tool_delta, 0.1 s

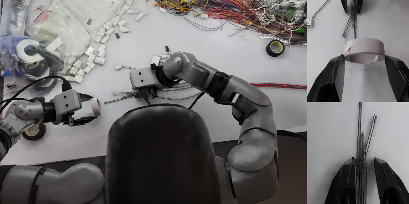R -47 732 202, -68 71 -20, -29 -1 96, 21. L -166 693 146, 76 62 22, 28 0 -96, 49. Camera 742, 0 97 23, 100 0 0

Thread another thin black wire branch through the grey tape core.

R493492494501500501495 L500500500500500500457
